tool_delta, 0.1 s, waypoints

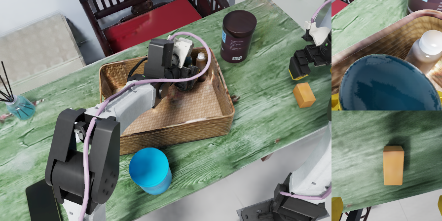R 348 579 413, -1 100 4, 99 0 12, 93. L -12 607 487, 39 61 70, 88 0 -48, 58. Camera 710, -10 87 48, 99 11 0

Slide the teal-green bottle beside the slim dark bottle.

R495503503500496500501 L500503501498503503487
